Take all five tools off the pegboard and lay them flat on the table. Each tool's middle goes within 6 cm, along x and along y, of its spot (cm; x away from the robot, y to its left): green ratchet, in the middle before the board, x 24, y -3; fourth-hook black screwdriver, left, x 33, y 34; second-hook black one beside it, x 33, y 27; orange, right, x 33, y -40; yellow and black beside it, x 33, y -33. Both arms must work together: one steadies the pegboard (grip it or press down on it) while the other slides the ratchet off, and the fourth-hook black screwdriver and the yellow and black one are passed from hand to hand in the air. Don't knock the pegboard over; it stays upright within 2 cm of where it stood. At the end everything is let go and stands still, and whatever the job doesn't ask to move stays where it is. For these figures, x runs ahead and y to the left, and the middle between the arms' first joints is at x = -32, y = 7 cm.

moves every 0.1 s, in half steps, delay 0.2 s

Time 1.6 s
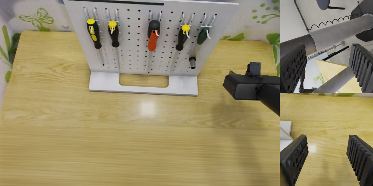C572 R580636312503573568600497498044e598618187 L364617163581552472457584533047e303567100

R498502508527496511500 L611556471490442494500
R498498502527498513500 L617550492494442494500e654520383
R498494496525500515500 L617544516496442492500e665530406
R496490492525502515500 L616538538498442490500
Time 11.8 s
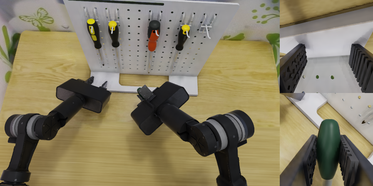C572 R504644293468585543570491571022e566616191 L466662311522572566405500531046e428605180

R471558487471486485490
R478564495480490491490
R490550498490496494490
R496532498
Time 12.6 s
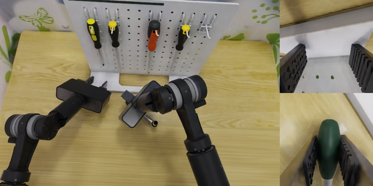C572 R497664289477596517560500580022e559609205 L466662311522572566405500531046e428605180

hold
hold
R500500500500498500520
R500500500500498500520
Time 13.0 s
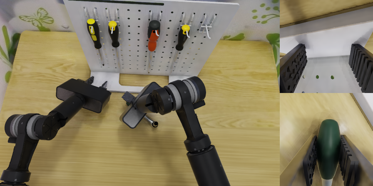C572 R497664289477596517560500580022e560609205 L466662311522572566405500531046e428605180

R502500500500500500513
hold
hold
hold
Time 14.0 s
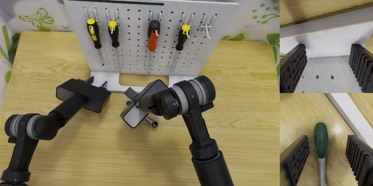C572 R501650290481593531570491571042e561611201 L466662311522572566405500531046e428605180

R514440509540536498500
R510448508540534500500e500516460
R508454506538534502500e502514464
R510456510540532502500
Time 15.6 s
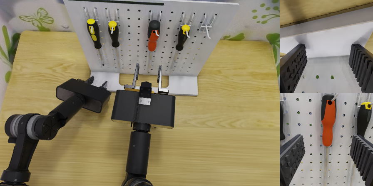C572 R509610304509496600600497491052e570620181 L466662311522572566405500531046e428605180

R504494504506494502500
hold
hold
hold
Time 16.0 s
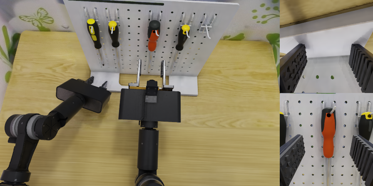C572 R510608306503487599600500497052e577619184 L466662311522572566405500531046e428605180

hold
R501496522
R502494544
R503486564
R502482574
R503484560
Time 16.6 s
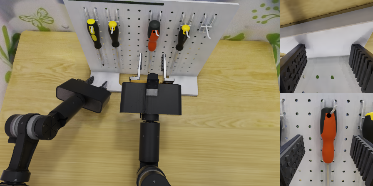C572 R510607314502487599600499498052e577617189 L466662311522572566405500531046e428605180

R502490544
R500492536
R500492532
R501496518
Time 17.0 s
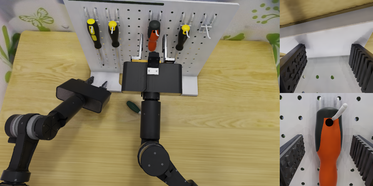C572 R511605325502487599600499498052e575615196 L466662311522572566405500531046e428605180

R502498506
hold
hold
hold
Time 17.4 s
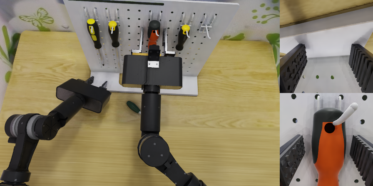C572 R511604327502487599600499498052e574614198 L466662311522572566405500531046e428605180

R500500500500500500486
R500500500500500500486
R500500500500500500460
R500500500500500500461
R500500500500500500472
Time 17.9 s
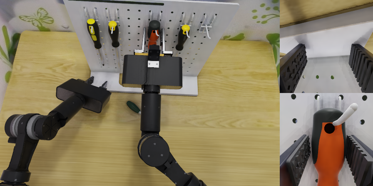C572 R511604327502487599600499498029e574614198 L466662311522572566405500531046e428605180

R500500500500500500472
R500500500500500500472
R500496490
R499492480
R500488468
R500492456
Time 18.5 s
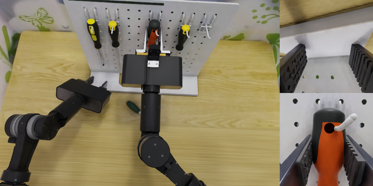C572 R510603325502486599600500498029e574614196 L466662311522572566405500531046e428605180

R498494448
R499496444
R533508441488518493490
R565520443477534485490
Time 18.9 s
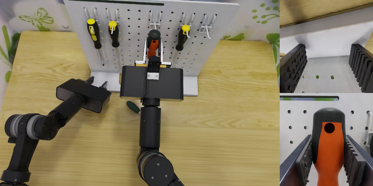C572 R510600315502486599600500498029e575617190 L466662311522572566405500531046e428605180

R578528454471538487490
R586534468467542486490
R591536478465542486490e460496500
R591534484463540488490e465492514
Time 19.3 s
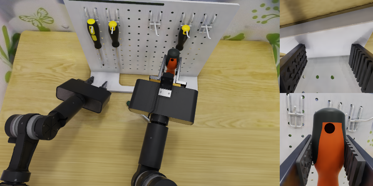C572 R528607305531505595594483470029e571619183 L466662311522572566405500531046e428605180

R596534493459536488490
R600536497456534492490
R606540503452528500490
R608542509448522506490
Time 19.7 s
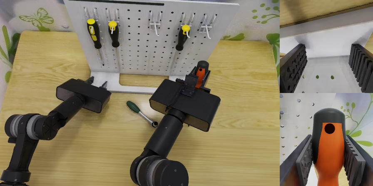C572 R550616302558529576580461454029e564618186 L466662311522572566405500531046e428605180

R605540519449512516490e527482565
R601540529451504524490e545478574
R596536543457496528490
R586540548460492534490
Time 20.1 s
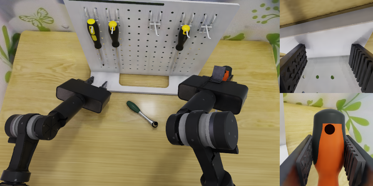C572 R567626304559559555581453464029e564614195 L466662311522572566405500531046e428605180

R575546560464488540490
R565550571470486543490
R550562582478484545490
R538574590484482545490
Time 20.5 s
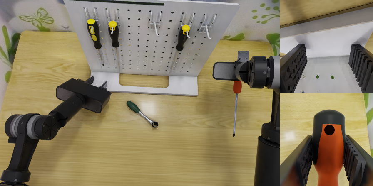C572 R583639317529589535596473488029e575606213 L466662311522572566405500531046e428605180

R527582567490488534490
R518582545495494522490
R507564520497496512490
R504540502
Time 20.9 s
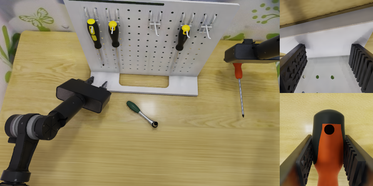C572 R589656332501596529600499500029e582598224 L466662311522572566405500531046e428605180

R500530500
R500530498
R500516498
R500504498
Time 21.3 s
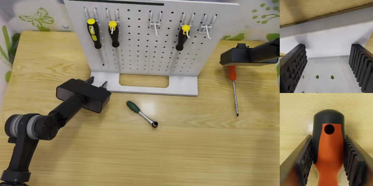C572 R589663333500596529600500501029e583597226 L466662311522572566405500531046e428605180

hold
hold
R500500500500500500521
R500500500500500500521
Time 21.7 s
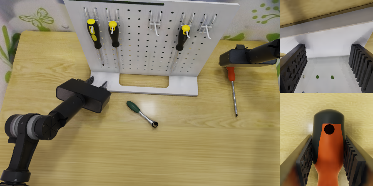C572 R589664333500596529600500501029e583597226 L466662311522572566405500531046e428605180

R500500500500500500513
hold
hold
hold
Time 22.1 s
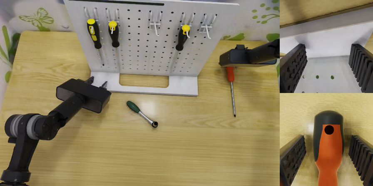C572 R589664333500596529600500501049e583597225 L466662311522572566405500531046e428605180

R494482494500498500500
R491464486500496502500
R466444466506484508500
R444432449509474514500
R431438439511466517505
R421446432511460519505
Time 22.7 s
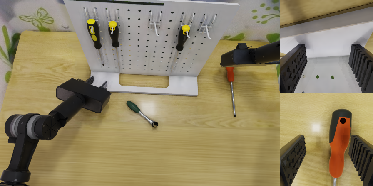C572 R581652326490594531599506513049e583602220 L466662311522572566405500531046e428605180

R419452430511458521500
R415456432513458523500
R415460430513458523500
R411460428511454523500
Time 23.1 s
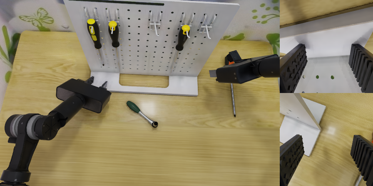C572 R563640312464588533587519545053e584609210 L466662311522572566405500531046e428605180

R411464430511456521500
R411462432511458519500
R409460428501460522500
R409458428493460528500
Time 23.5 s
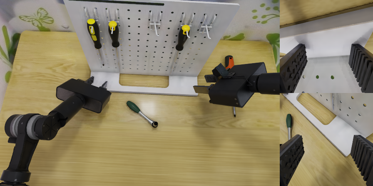C572 R544631297441577523563526573053e582613204 L466662311522572566405500531046e428605180

R411458430494458532500
R411460428496458532500
R415462432497460530500
R419464436497462530500
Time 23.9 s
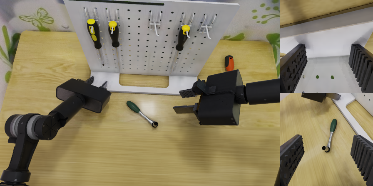C572 R527623282424564501534539586053e578613203 L466662311522572566405500531046e428605180

R444476455497474520500
R465486474500486510500
R475488481500490508500
R477490481500490508500
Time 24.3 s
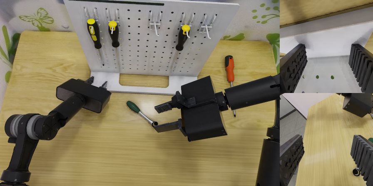C572 R512617270415549480505544590053e571612204 L466662311522572566405500531046e428605180

R486494489500494506500
R496498498
hold
hold
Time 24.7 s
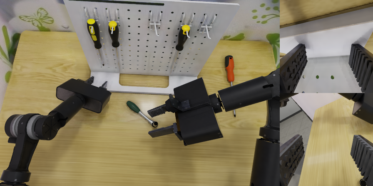C572 R509616267414546476499544590053e570612204 L466662311522572566405500531046e428605179

hold
L498480506508498500500e500504492
L495420522528492497500e502512468
L497346528550488492500e505520440
L506290508565488487500e506524420
L517266475567490481500e504522414
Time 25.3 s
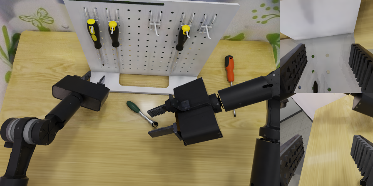C572 R509616267414546476499544590053e569612204 L465644316519556581403496526046e429607173

L522290451557496481500e502516422
L514358459537498488500e500510450
L505450480512500497500e501504480
L502494494
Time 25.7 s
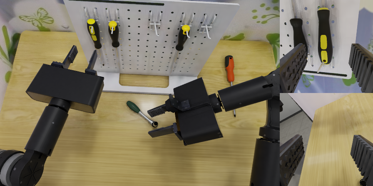C572 R509616267414546476499544590053e569612204 L468601310519516597402500520046e429610160

hold
hold
hold
hold
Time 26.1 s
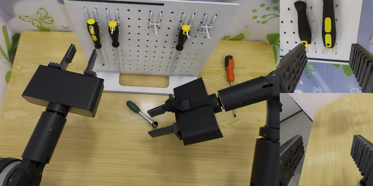C572 R509616267414546476499544590053e569612204 L469600309520515597402499520046e429610161

L505508524e501496522
L512524577e499486572
L519526613e495476610
L518512593e494476594
L510502543e498488544
L502494510
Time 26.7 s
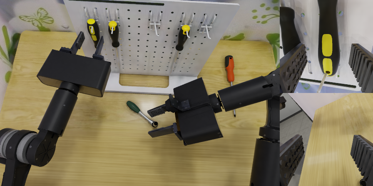C572 R509616267414546476499544590053e569612204 L472606326520516597402499520046e429608172

hold
hold
hold
L498498502500500500490
L498500500500500498490
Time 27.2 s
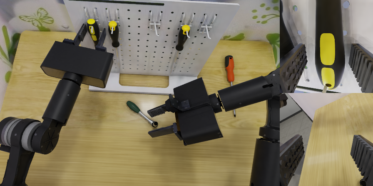C572 R509616267414546476499544590053e569612204 L472605327520516597402499520046e429606176

L500500500500498500460
L500500500500500500462
L500498500500500498473e490506504
L498500502500500502473
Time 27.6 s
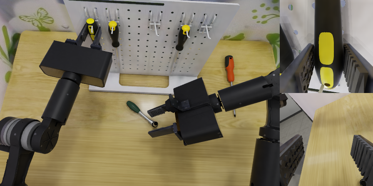C572 R509616267414546476499544590053e569612204 L472605327520515597402500520028e429606176

L500500500500500500473
L498496490
L499494480
L500492468
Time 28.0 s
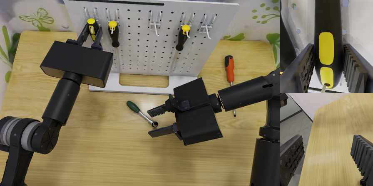C572 R509616267414546476499544590053e569612204 L471604327519515597402500520028e428607175

L500492456
L500494448e480524463
L501494446e472526465
L504500424499502488490
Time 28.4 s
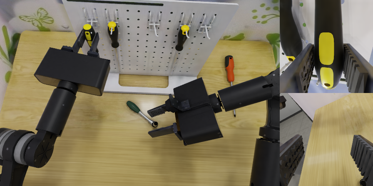C572 R509616267414546476499544590053e569612204 L472602318520516597402501520028e428610167

L509512400495504472490
L513532394492504458490
L515542397489504445490
L517550397487506445490e452524414
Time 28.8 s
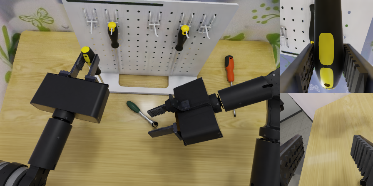C572 R509616267414546476499544590053e569612204 L473603301525513596405521522028e423614153

L519550399486506447490e446520417
R480512495 L519550401486504449490
R458524490 L519550401484504451490
R441532485 L516542425488504463490
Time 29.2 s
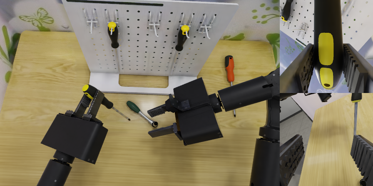C572 R508616267414546477499544590053e568612203 L476611280532509594423561520028e416618136

R431538483 L510532448491504478490
R433536481 L507518472494504490490
R439530481 L504506490
R451524484 L504502496
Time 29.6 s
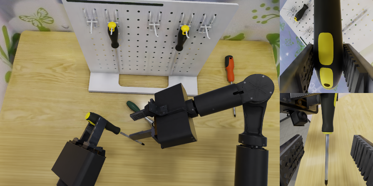C572 R495623265414546477499544590053e563613200 L478617269536508593437576517028e411618126

R461520486 L506500496
R478510493 L506500496
R494502498
hold
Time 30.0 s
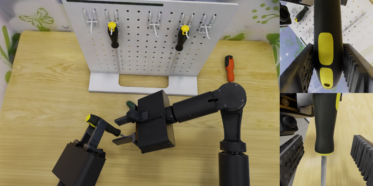C572 R487627262414545476498544590053e558614197 L478617269536508593438576517028e410618125

hold
hold
R498500496500500500480
R494500492500500500480
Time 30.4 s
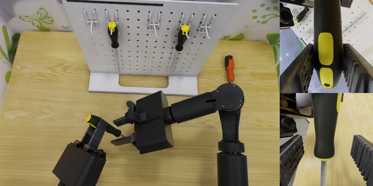C572 R487628262414545476498544590053e558614196 L478617269536508593438576517028e410618125

R496500494500500500460
R500500498500500500464
R500500500500500500481
R500500500500500500481
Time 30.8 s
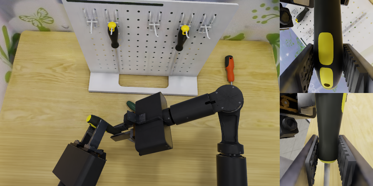C572 R486628261414545476498544590019e558614196 L478617269536508593438576517028e410618125

R500500500500500500481
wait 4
L500500500500500500523
L500500500500500500523
L500500500500500500515
hold
hold
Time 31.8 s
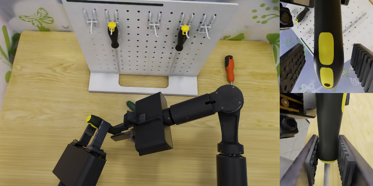C572 R486628261414545476498544590019e558614196 L478617269536508593438576517050e410618125

hold
R509502520
R516506543
R548500552498506494490
R576494554497512488490
R602502549497526478490
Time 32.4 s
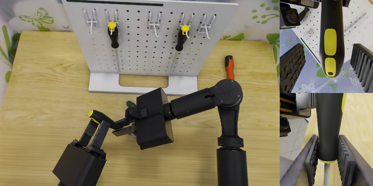C572 R490628267414546476500545589019e560613199 L478617269536508593438576517050e410618125

R618510540493538472490
R623518530493544470490
R623522524493546470490
R623524522491548474490
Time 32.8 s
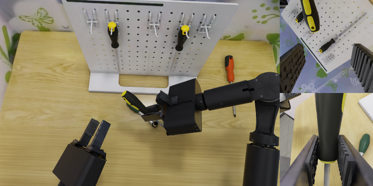C572 R513629277421561495531546583019e569614200 L478617269536508593438576517050e410618125

R623524526493550476490
R623524530495552480490
R621522534495554484490
R614526543495552482490
